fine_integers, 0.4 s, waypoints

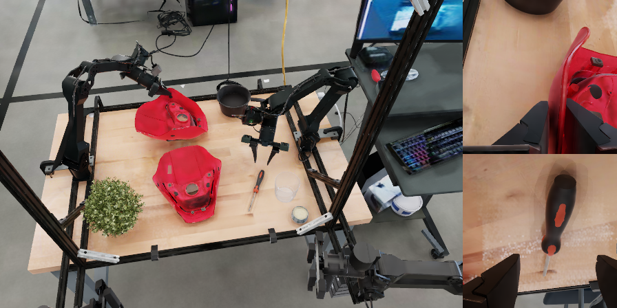R -93 -240 80, -53 24 -81, -40 -92 -1, 43. L 297 90 130, -20 -78 -60, -94 -2 35, 6. Camera -888 5 1172, 61 -10 -79, -16 -99 0
-9304,-24025,8040,-28079,5845,8971,4300,29688,9009,13042,17392,-14290,4757,631

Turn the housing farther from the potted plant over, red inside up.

-9566,-24388,7840,-27824,6322,9461,4416,29688,9009,12042,17478,-14201,4680,0
